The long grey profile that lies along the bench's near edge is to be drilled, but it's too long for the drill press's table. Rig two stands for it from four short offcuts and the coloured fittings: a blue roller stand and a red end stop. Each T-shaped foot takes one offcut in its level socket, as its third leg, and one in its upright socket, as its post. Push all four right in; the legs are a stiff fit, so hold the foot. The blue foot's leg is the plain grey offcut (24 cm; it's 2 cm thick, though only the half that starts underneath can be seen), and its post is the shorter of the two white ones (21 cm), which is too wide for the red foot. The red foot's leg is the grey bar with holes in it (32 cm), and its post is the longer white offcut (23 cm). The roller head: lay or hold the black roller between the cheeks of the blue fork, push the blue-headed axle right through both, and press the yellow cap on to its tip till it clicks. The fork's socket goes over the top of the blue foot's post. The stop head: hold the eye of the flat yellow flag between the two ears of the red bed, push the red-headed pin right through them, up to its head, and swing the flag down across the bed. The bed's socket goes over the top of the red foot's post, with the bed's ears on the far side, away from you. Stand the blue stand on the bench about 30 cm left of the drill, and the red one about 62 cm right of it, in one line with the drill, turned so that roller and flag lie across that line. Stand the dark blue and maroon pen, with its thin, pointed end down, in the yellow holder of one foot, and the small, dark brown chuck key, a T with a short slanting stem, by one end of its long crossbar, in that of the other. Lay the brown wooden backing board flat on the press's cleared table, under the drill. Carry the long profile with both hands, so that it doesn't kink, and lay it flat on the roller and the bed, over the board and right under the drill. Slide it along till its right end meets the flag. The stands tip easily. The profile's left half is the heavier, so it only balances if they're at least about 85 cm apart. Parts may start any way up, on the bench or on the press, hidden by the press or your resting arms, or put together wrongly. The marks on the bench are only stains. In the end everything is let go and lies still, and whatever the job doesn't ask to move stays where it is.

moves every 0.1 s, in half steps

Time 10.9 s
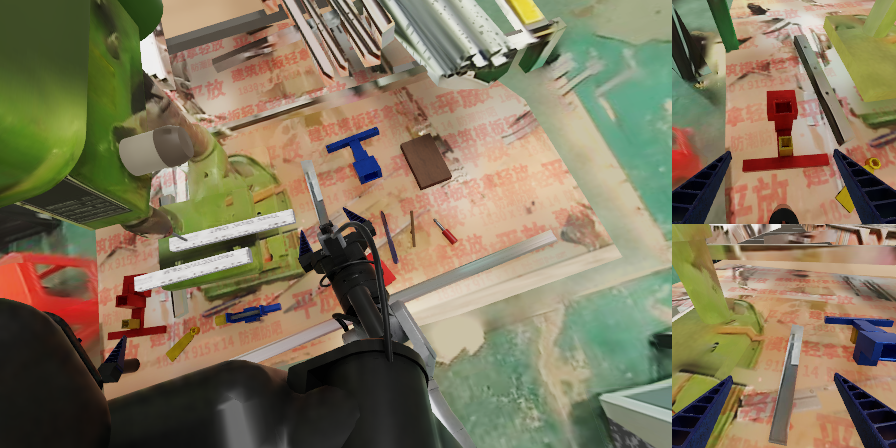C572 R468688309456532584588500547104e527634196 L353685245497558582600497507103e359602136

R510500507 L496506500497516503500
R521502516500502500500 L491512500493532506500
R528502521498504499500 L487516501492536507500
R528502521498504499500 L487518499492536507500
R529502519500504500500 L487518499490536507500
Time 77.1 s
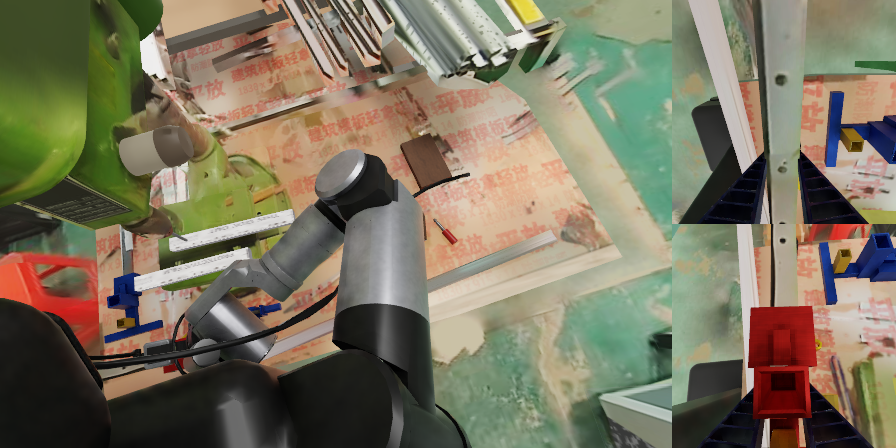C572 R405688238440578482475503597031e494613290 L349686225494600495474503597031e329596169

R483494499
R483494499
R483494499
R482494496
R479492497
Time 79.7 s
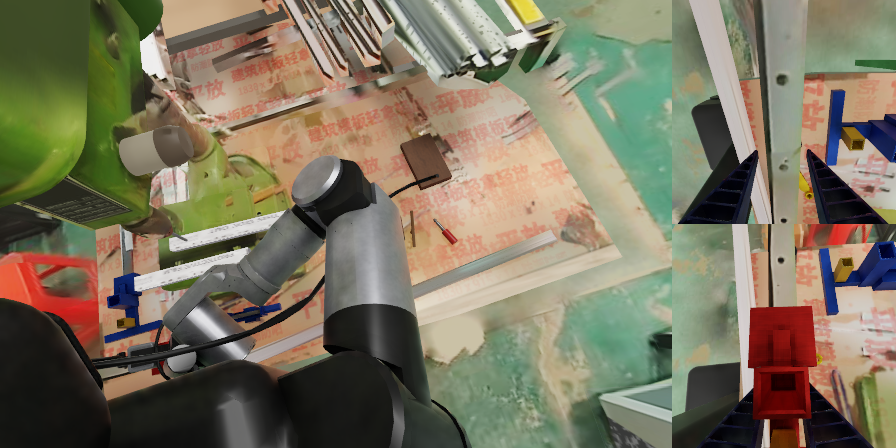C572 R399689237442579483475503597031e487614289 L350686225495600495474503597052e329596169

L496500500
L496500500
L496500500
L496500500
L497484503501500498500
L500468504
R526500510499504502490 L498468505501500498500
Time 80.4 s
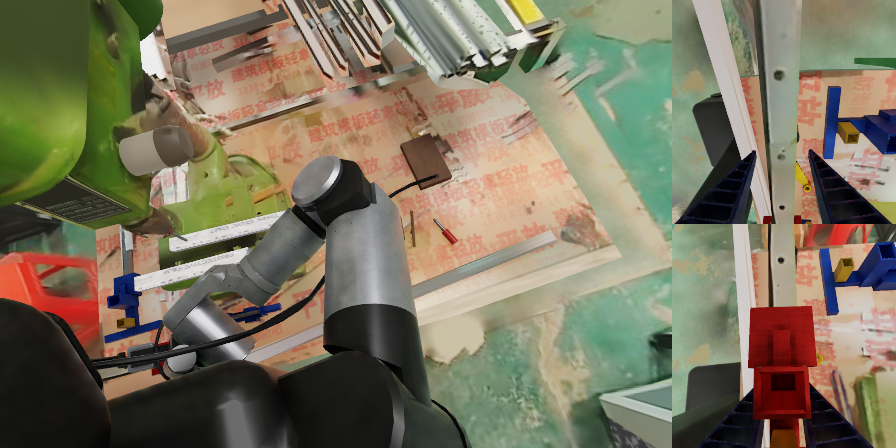C572 R399688238441579483476503597031e488614289 L350682225497600496474503597054e329593169

R555500520499508502490 L501474503
R573506524498510499490 L499476502501500498500
R548502511 L497484501
R545502512497504501490 L500488504502502496500
R557500519498506504490 L506486505502502495500
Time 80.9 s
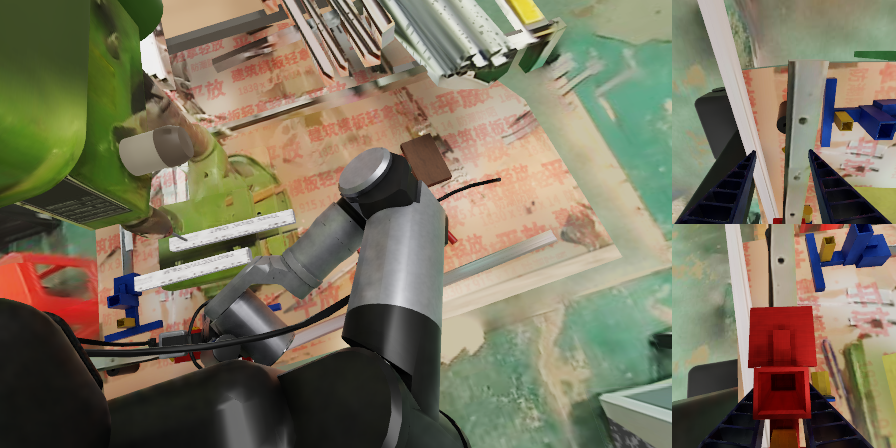C572 R413688243439578486482503598031e504613289 L352677226500600497475503597054e329590168

R573508524498510499490e592496484 L504484506503500493500
R547504508497506501490e559500487 L502490505
R542500510497506501490 L501492507502500496500
R557500519499508502490 L507490508503500493500
R573506524497510501490 L506488511504500491500
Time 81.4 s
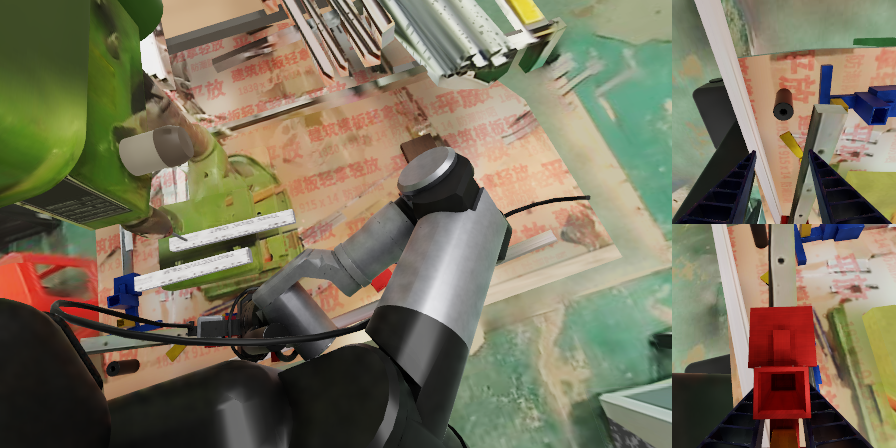C572 R427689249437577491490504599031e523609286 L354674228507600499476502597054e329589167

R547502508497506501490 L502494505502498495500
R546502510498506499490 L503492508502498495500
R558500517497506501490 L511488509501500492500
R572506526498508499490 L511486514503500493500
R545504512497506501490e551478470 L504490511
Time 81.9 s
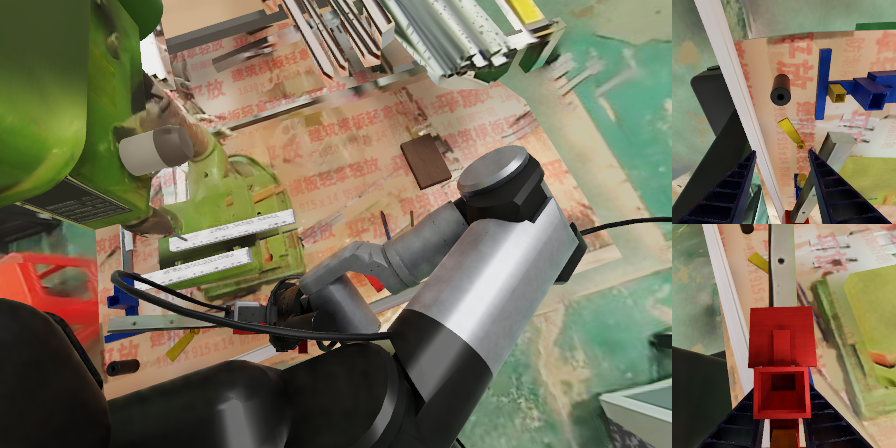C572 R441689254436576493496505600031e538600280 L357672230513599501476502597054e329590167

R546504510497506501490e547478468 L506490511502500495500
R557500519497508501490 L513486515503500493500
R570504529500510500490 L513484519503500493500
R546504514 L509488513
R547506517499506497490 L508490512502500496500
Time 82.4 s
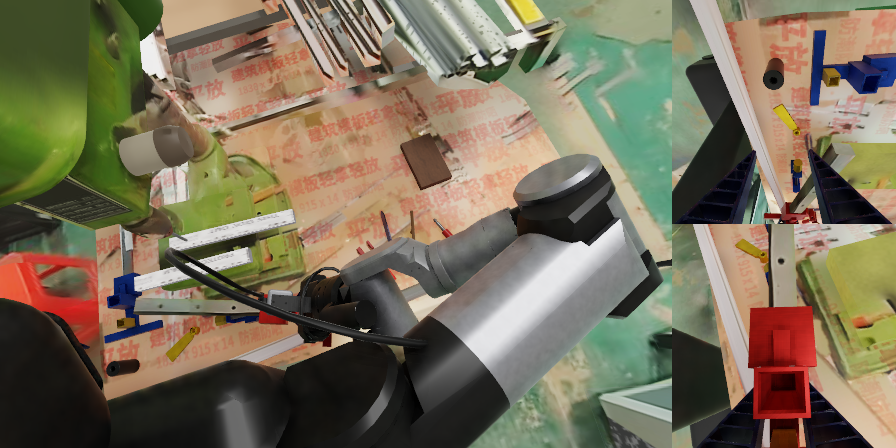C572 R453690259435576497501506600031e548593273 L360669233519598503477502597054e329590168

R556502523498506499490 L514486513502500495500
R573506528499508497490 L515484515502500495500
R550506516 L508490512
R547506517498506499490 L509490513501500498500
R556502523498506499490 L518486514502498496500
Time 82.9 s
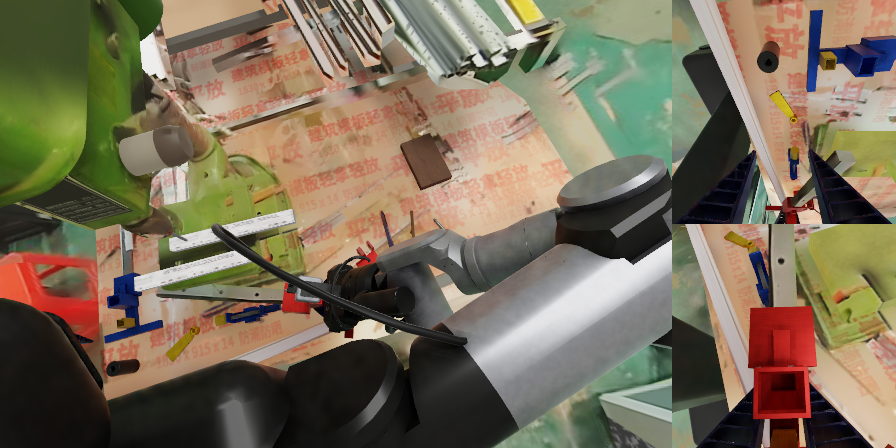C572 R467689265434575499507507600031e554583267 L365665236524597504476501597054e328590171

R573506533500508496490 L519482517
R546504519 L512488512
R546506519499504497490 L512490512502502496500
R557504524498506499490 L518486514
R574506535500508496490 L518484519502500496500
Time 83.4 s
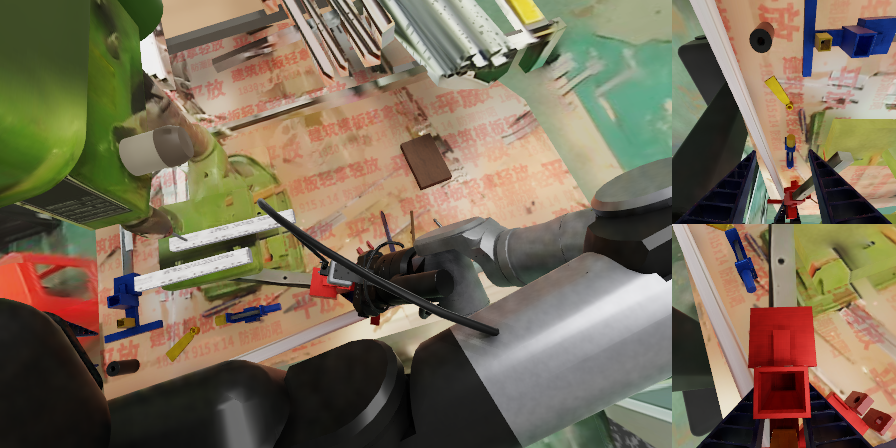C572 R481690272435576502512507599031e557575263 L370662240527596505476501597054e327590174

R549504522499506497490 L509490513
R547504523501506498490 L510490511
R556504527499506497490 L518486514502498496500
R573506537501508494490 L520482518
R548504524502506496490 L512490512
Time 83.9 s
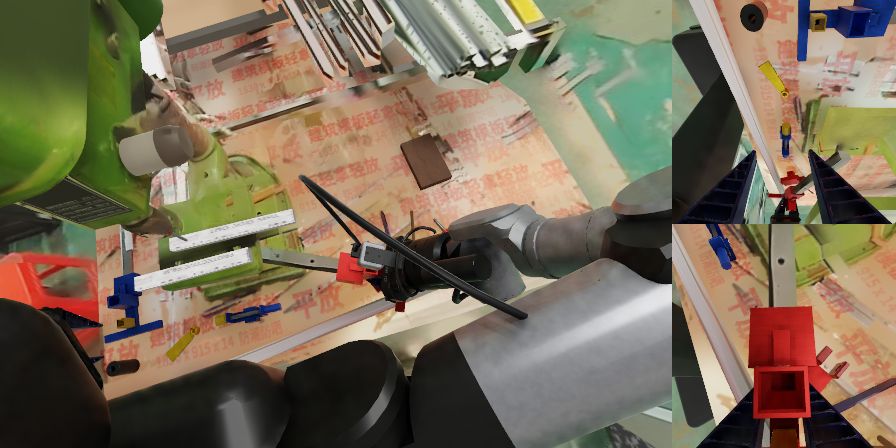C572 R494691279437578506516506598031e558571261 L374659243529595507476501597054e326590178

R547506523499510497490 L512490512501502498500
R555504529498512499490 L516486514502500496500
R572508539500514496490 L519482517
R550506525500510496490 L512490512501500498500
R548506524500512496490 L512490512502502496500
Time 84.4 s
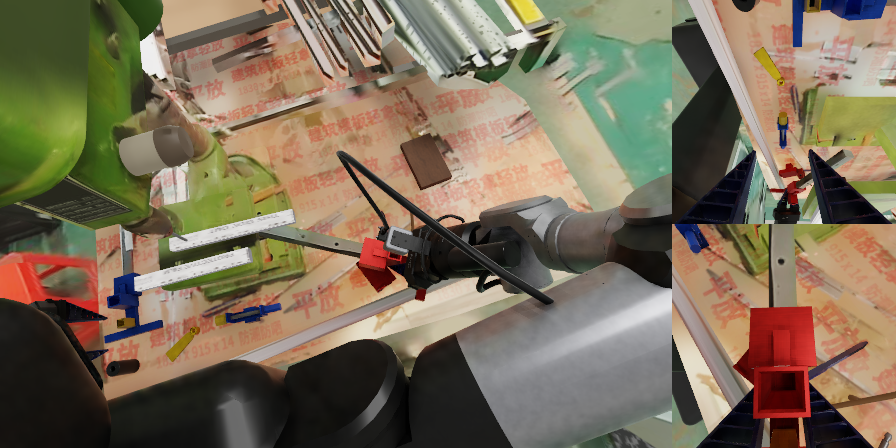C572 R506692286439578511525506597031e558570260 L378655246532595507476500597054e325590182

R559506531499518497490 L518486514
R574510540500520496490 L520482518502498496500
R548506526501514498490 L512488512
R545508527501516498490 L512490512501500498500
R553508533499522497490 L518486514500500496500
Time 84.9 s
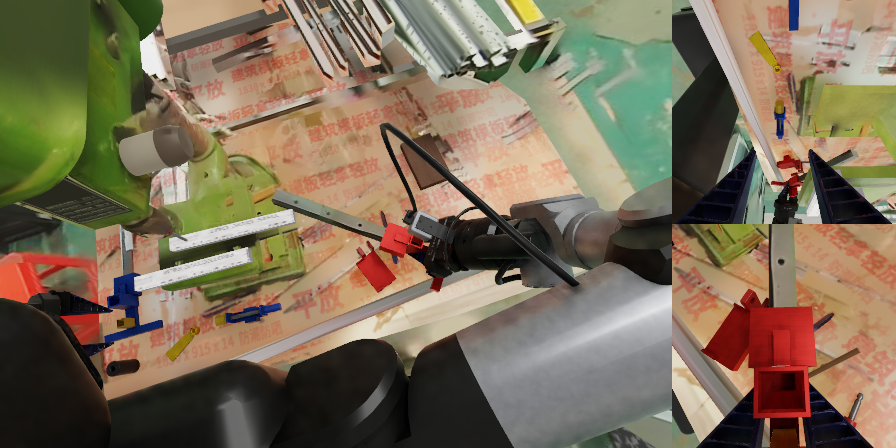C572 R518694293442579520540506591031e558571260 L383652250534594508476500597054e325592187

R572510541501526494490 L520484520
R544506524502514496490 L509490513
R544508524501516498490 L513490515503500499500
R554510535501526498490 L520486518502500496500
R564512538500526496490 L520486518
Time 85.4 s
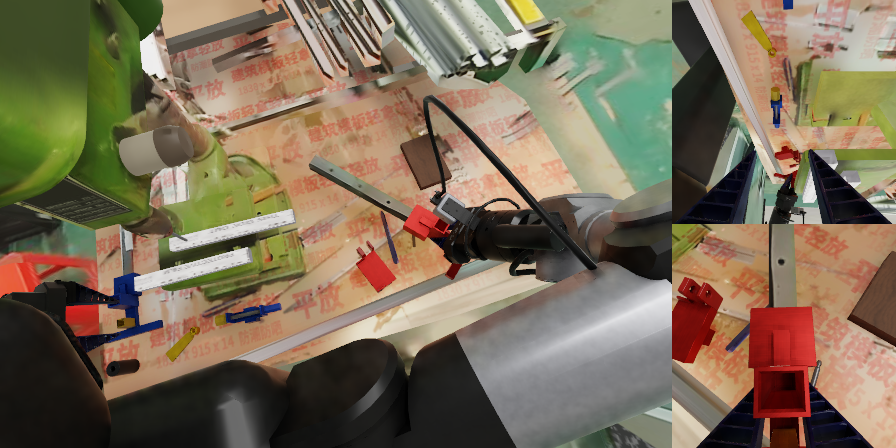C572 R531696302449580531557505582031e559573260 L388649253537593509476500597054e325594193

R561512536500528496490 L521486521502498496500
R563512539502532496490 L526484525
R554510531500524496490 L520488520501500498500
R554510531500524496490 L521488521502502496500
R562512539502532496490e506518492 L526488525
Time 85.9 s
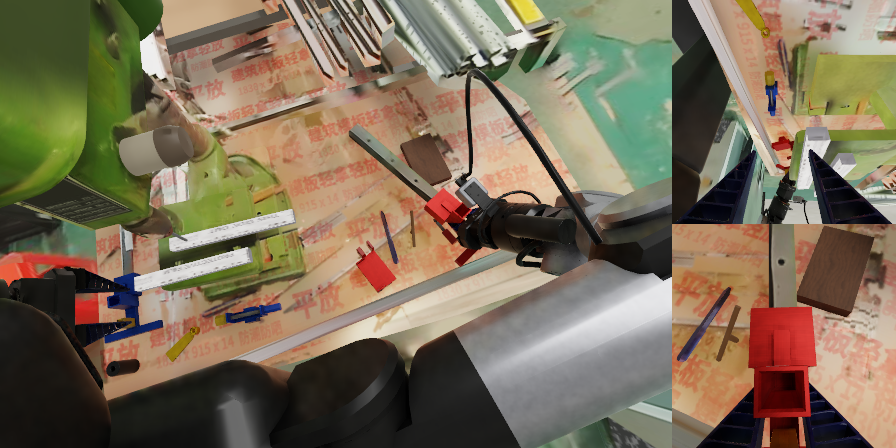C572 R543699310459581542576504565031e558577261 L394645258540591510476500597054e326597201

R554508531502526496490e506514492 L520490520
R554508531502524496490 L519492522
R562512539500532496490 L525492527501498498500
R556508532501526494490 L521492521
R553506533502524496490 L521494521
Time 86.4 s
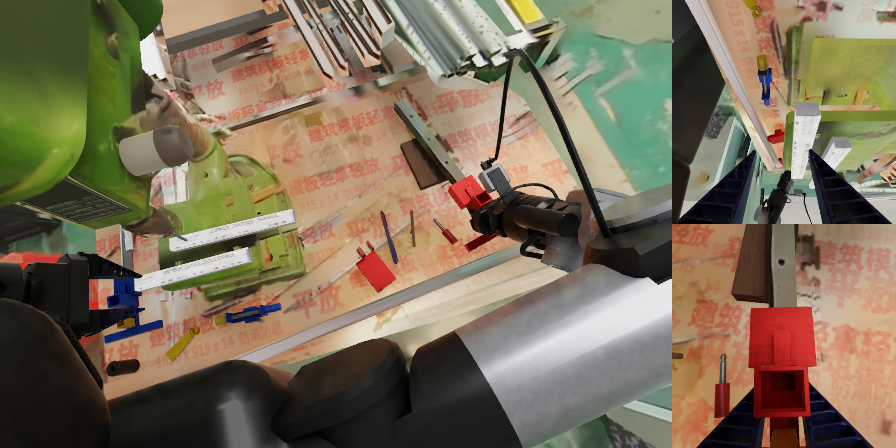C572 R555702318472582550589503546031e559581260 L401643263541591510475500597054e328599210

R556508536502528496490 L524494524
R556506532502524495490 L521494521
R540514524502518496490 L520496520
R533522519501514498490 L521498521
R532520517502512496490 L520496520
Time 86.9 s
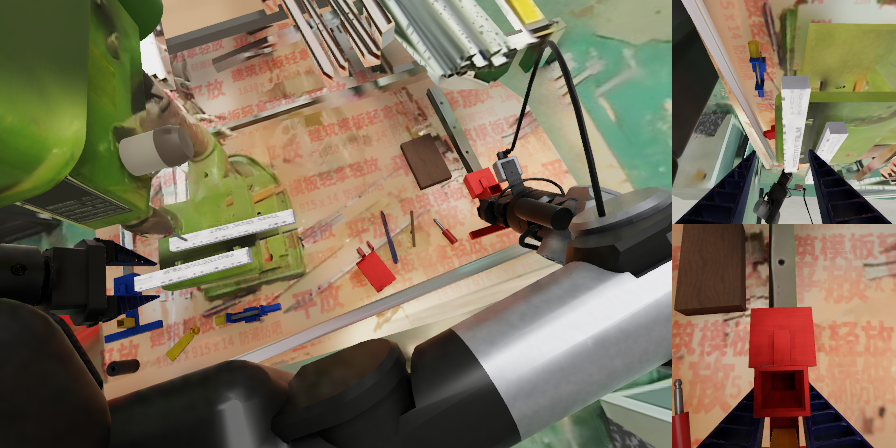C572 R563707324482582555595502530031e558587262 L407642268541591510476500597054e331601218

R526510511500508496490 L511498514
R517508506 L509498513
R514508504 L509498513
R513508499 L509498513
R513506499 L507500510
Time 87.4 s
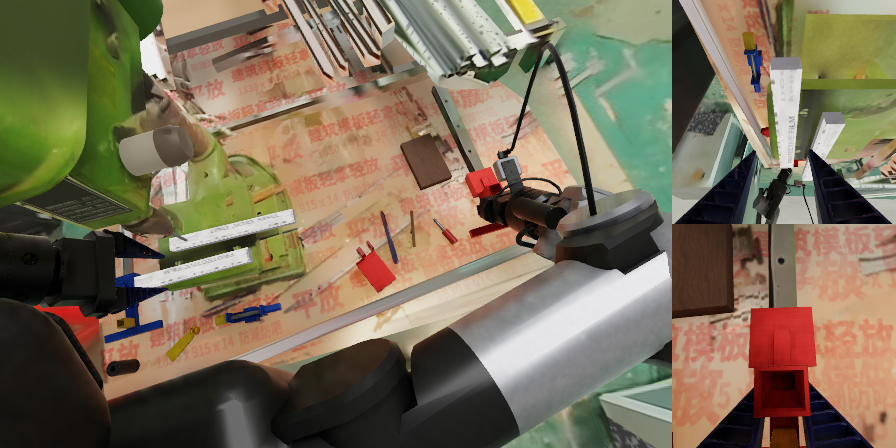C572 R564710326483582555596501528031e557591263 L410641271541591510476500597054e333601223

R514506498 L507500510
R514506498 L505500509
R514506498 L505498509
R512508497 L505498509
R510508493 L504500506
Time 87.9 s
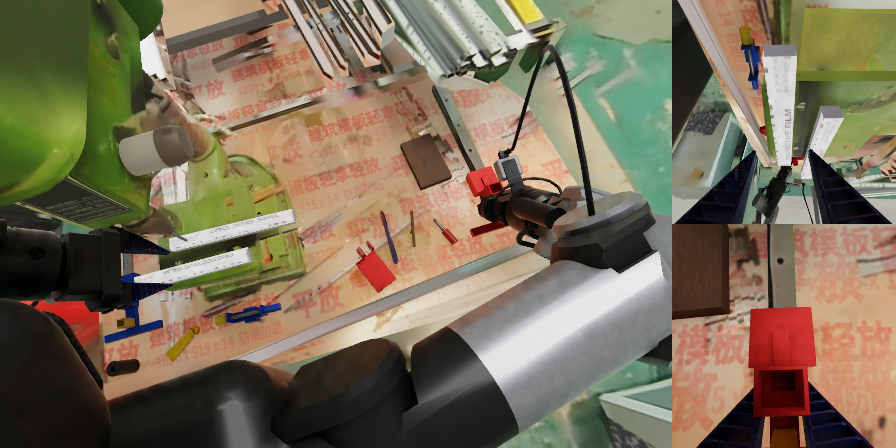C572 R565710327483581556596501528031e556592263 L412641272541591510476500597054e335601225

R508508493
R509508491
R509508491
R507506490
R507506490
R509506491
R509506491
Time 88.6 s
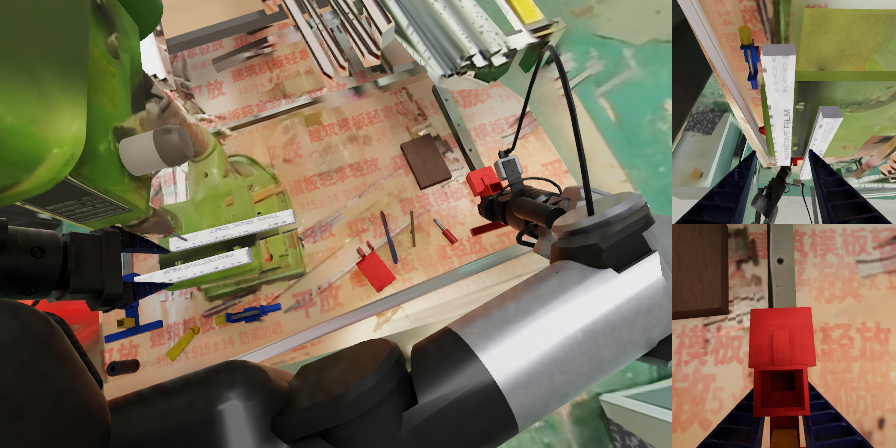C572 R565711327484581556596501528031e556592263 L412641273541591510475500597054e335602226

R507506490
R507506490 L510522502
R509506491 L522544505
R509506491 L526550501
R507506490 L522546499
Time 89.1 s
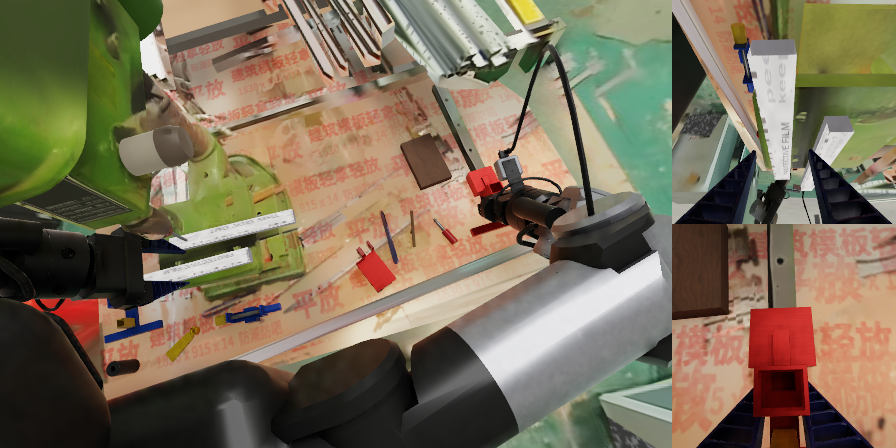C572 R565711327484581556596501528031e556592263 L416649274540591511475499597054e337606227

R507504490 L513528499
R509502491 L506514496
R509504491498502499530 L502504501501500498460
R509504491498502499530 L501502498499500497460
R508504493499500497525 L501502498499500497460
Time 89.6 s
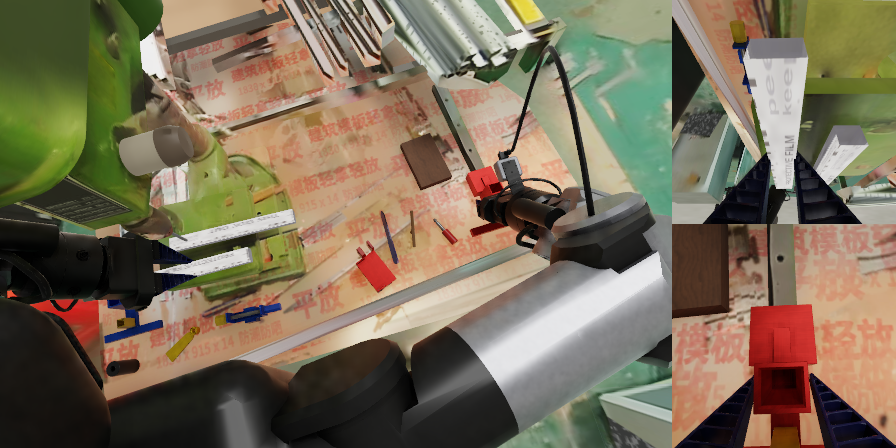C572 R565711326483582556596501528057e556592263 L417652274541590510476500597024e338608227

R509502495499500497506 L500500500500500500477
R511502494 L500500500500500500477
R511502494 L500500500500500500477
R511502494
R516476479 L490488498502508501490
R521450463 L481474494505514502490
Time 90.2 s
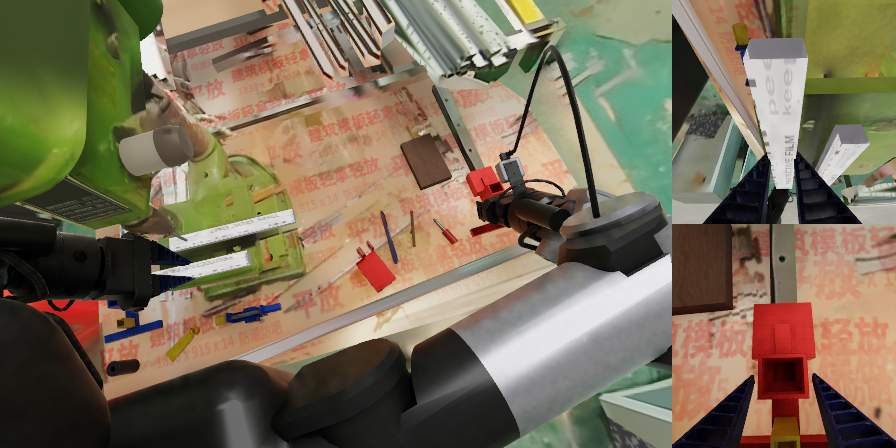C572 R566707324484582555596500528060e557589262 L416650273541591509479500598024e337607226

R516458470 L480474500506510501490
R505460469497502501491 L479484497508514501490
R503448464497502501491 L470490493507522503490
R507454470498502499495 L473494492505518502490
R479462478494506504500 L476494496506514501490
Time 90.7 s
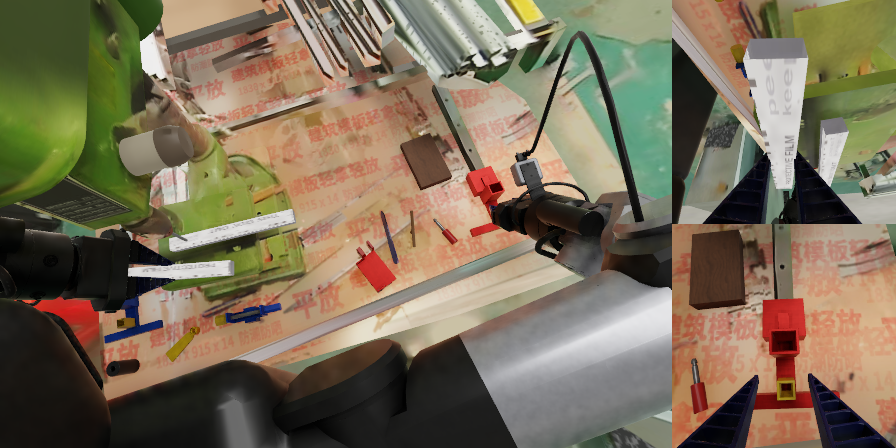C572 R567695317484582554597502526052e560574257 L410647272541591508495493600024e334604223

R458458481492512507500 L475496493508518501490
R448452488492512507500 L470496493507518503490
R467472490494506504500 L483496494504510502490
R466474493494504504500 L482496496504510502490
R457466489491508505500 L476496494505518502490
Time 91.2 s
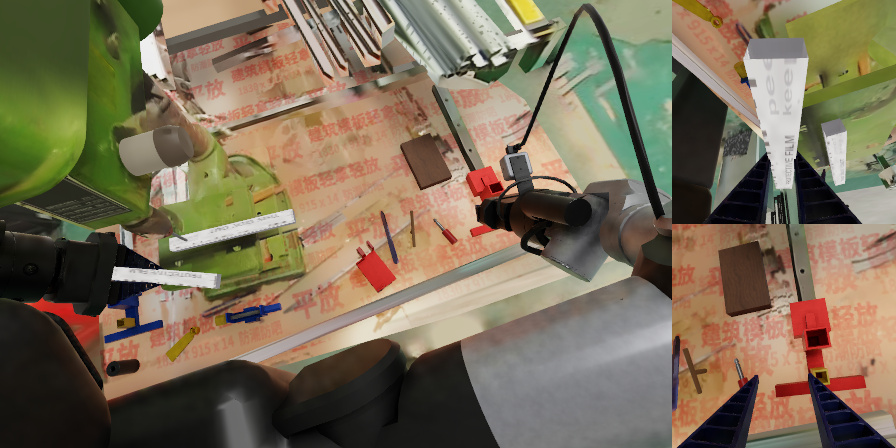C572 R556686314484585550598508518052e559563255 L404646270540591507510488599024e332602220

R444456492492510507500 L470496493507518503490
R466474493496506505500 L483496494504510500490e489484484
R465476495497504503500 L483496494504512500490e489482486
R455470493494506504500 L475496493505518502490
R437462498494506508500 L470496493507518503490
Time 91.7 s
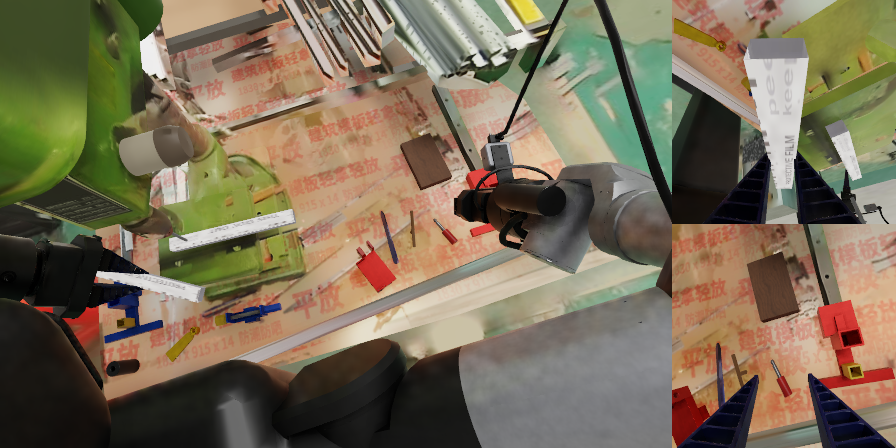C572 R543677313482586547598515511052e556554253 L398645269539592506525483595024e330599216

R465480495494504504500 L482498496504510502490
R466484498495502502500 L482498496504510502490
R452478498495504502500 L476496494507518503490
R436470502496502505500 L470496493507518503490
R462482501 L482498496504510502490
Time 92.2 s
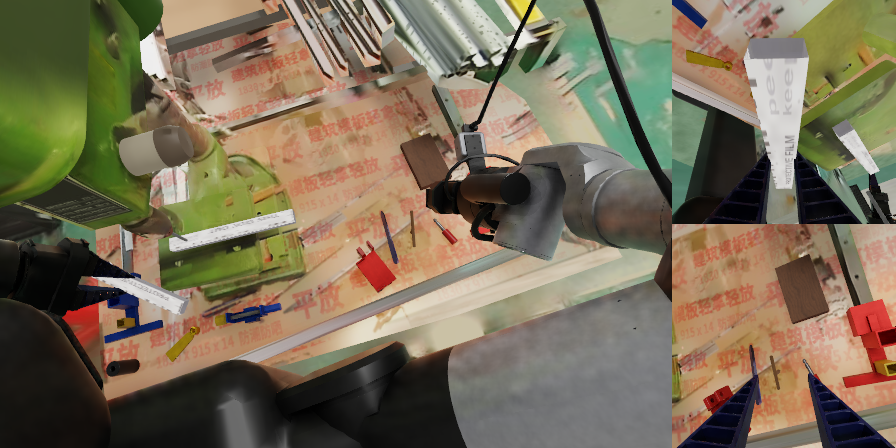C572 R530671313479587545598520508052e553548254 L393645267537593506538479590024e328597213

R465484500498504504500 L481500498505510502490e491480485
R452478500496508505500e498490495 L476498496509516504490e489476480
R436472502496506505500 L471498496511516505490
R462482503 L484500497505510502490
R461482500498508505500 L484502497506510505490
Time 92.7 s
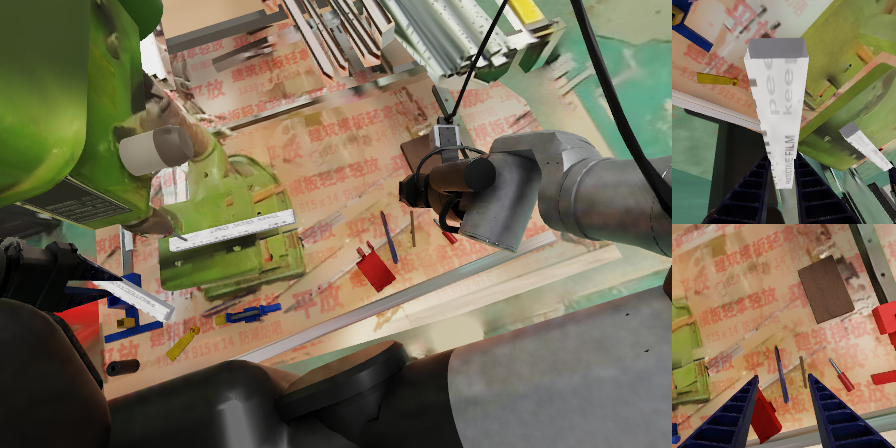C572 R518666314478587543597524503052e552547254 L387645267535593508549475583024e326593209

R450478499494516508500 L477504498510516507490
R436472500494516508500 L470504498512516508490
R436472500491524509500 L466508502516518509490
R435472497491532511500 L461512504520520513490
R461482500495518506500 L478508501512510508490
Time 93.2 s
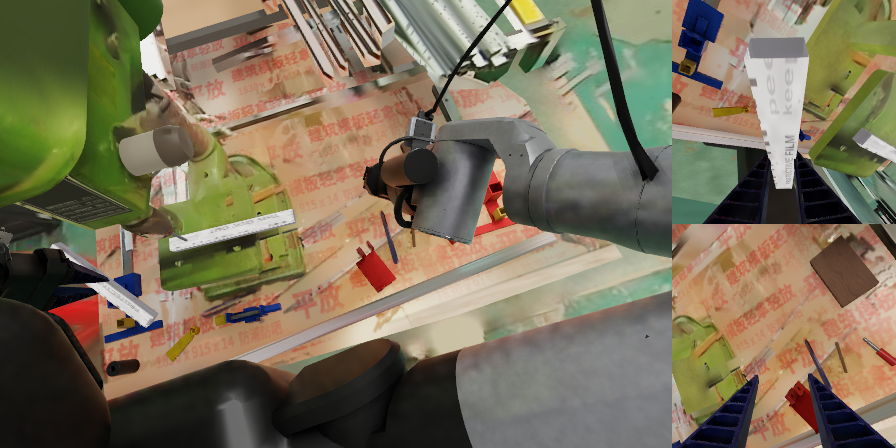C572 R502659313479588542593531480052e553549254 L379647267528595515564470571024e325591203

R466486498496518505500 L479510502514510508490
R463484494492532507500 L470518508522514514490
R447478491491532511500 L464522508523514517490
R449480492487532509500 L466522507523514517490
R448480490484530511500 L464522506525512518490
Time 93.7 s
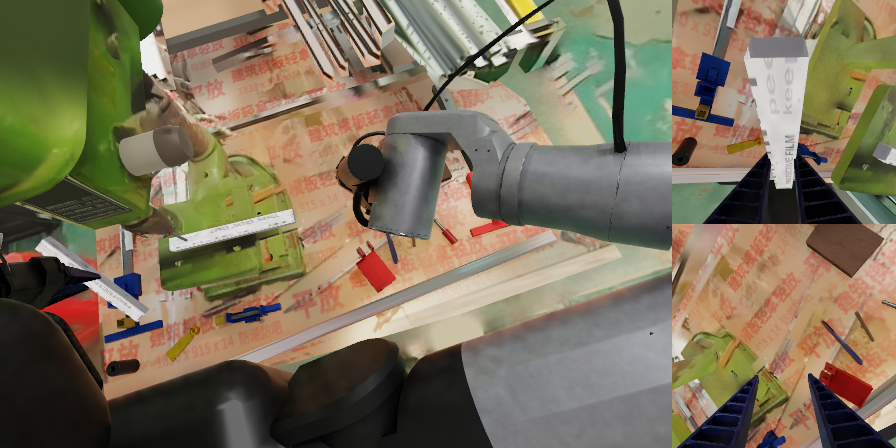C572 R491655311483591538581535452052e555558259 L370652270517593532576467556024e324588194

R446478489482530512500 L465524504525512518490
R445480486480528511500 L467524500523512517490
R444478488480528511500 L468524499523510517490
R444480484478528510500 L466524498524508520490
R445480482475526511500e475566546 L466524493524508520490
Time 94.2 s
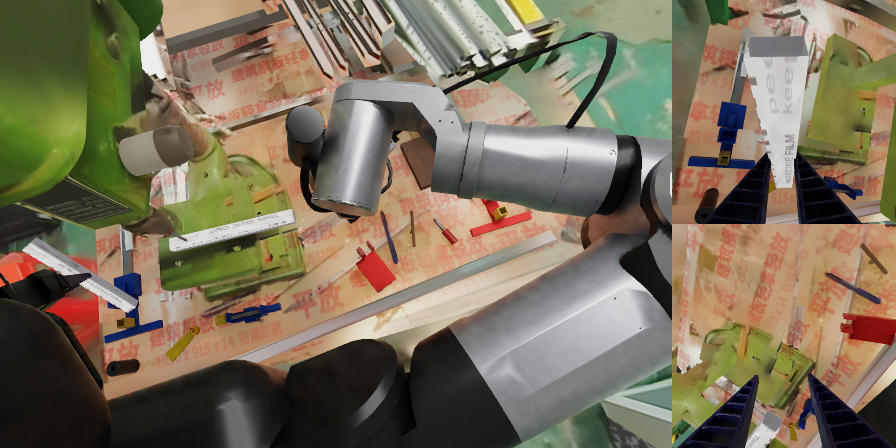C572 R476650306482596523561530427052e552573269 L360657272505585553586469541024e325584181

R443482481475524511500 L467522490522506519490e510476454
R445482482475524511500 L467524485522504519490e512498448
R444482479473524512500 L470524484522504519490
R446484478472526509500 L470524484523502517490
R452486481474522508500 L472520485521502516490
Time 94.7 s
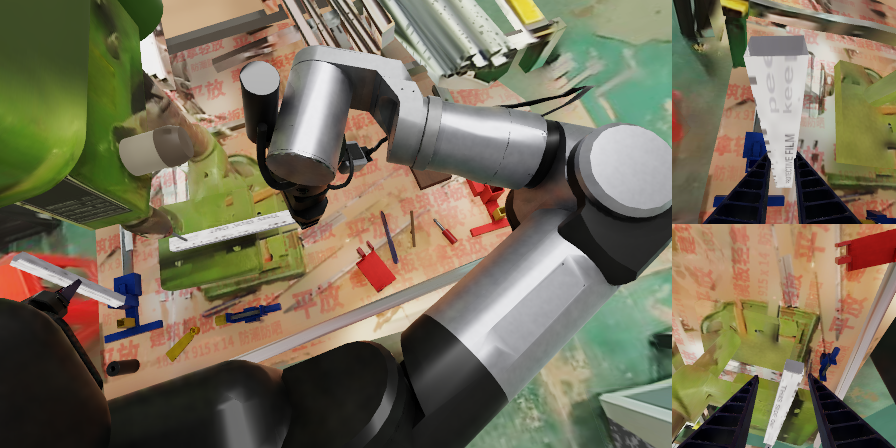C572 R461645300475597505540515409052e544584279 L350662271492570571592478532024e329588166

R459490484479518508500 L476516485518502513490
R469494486484516506500 L478512490515500511490
R486498492490508502500 L485508493508498506490
R488498492491506500500 L492508494506500505490
R486498492490508502500 L491506496507502508490
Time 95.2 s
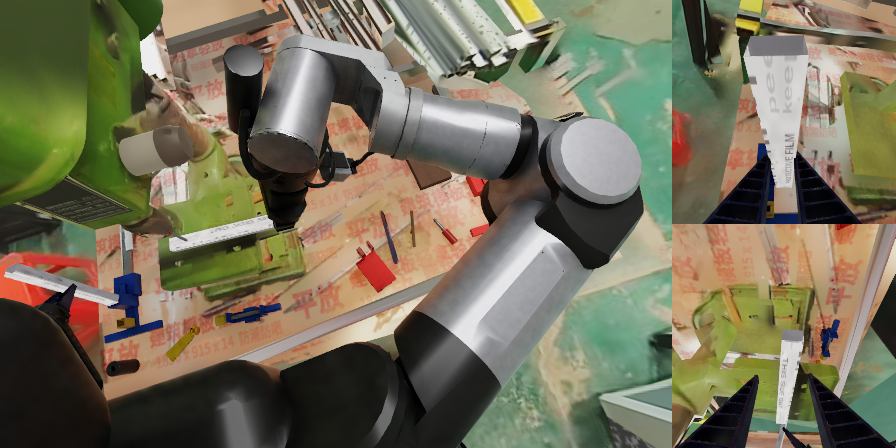C572 R454643298471596498530507405052e540587283 L346664269487562578594482529024e336596156

R486498492492508503500 L490508493506500505490
R489498495492506503500 L492506494506500505490
R489498495493504501500 L494506495
R491498496496506500500 L495506496504500502490
R494500495496504500500 L495502498505502504490
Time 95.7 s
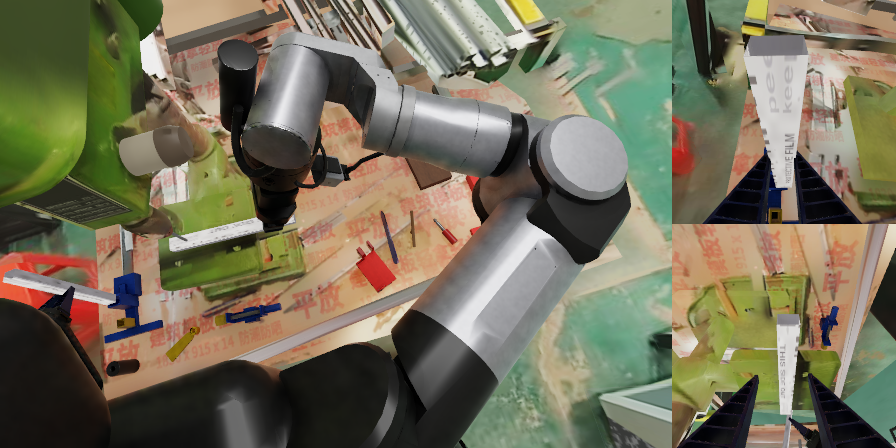C572 R450642296468594494524502403052e538588284 L344666268485556581595484528024e341600152

R494502495493504501500 L493504497
R494500495493504501500 L495504498503500503490
R497500497 L496502498e514512489
hold
hold
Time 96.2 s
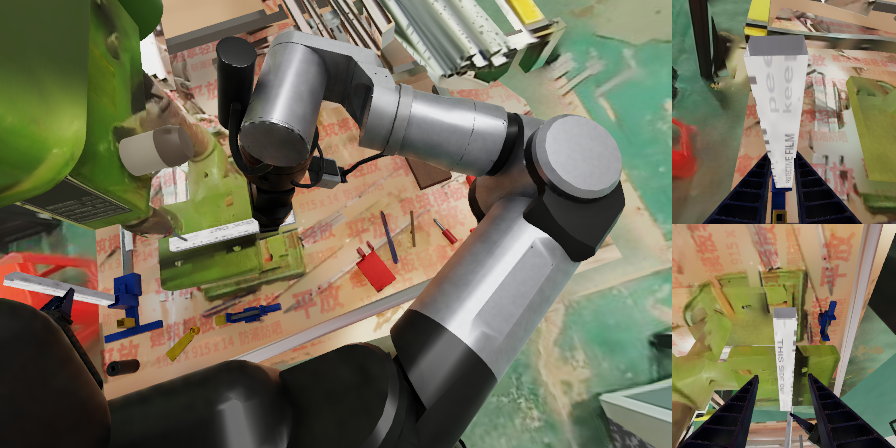C572 R449642296467594492523500403052e538589284 L343667268484555582595486528024e343602150

R503504499
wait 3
L500504500
L503508499
L503508499
L502506501
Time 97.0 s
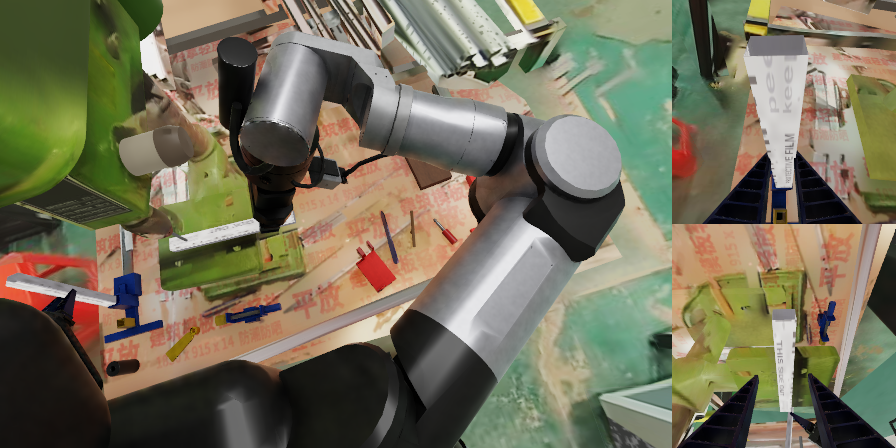C572 R449642296467594492523499403052e538589284 L343668267484555582595486528024e343603150

L501506503
L502506501
L501506503
L501508503
L498506504
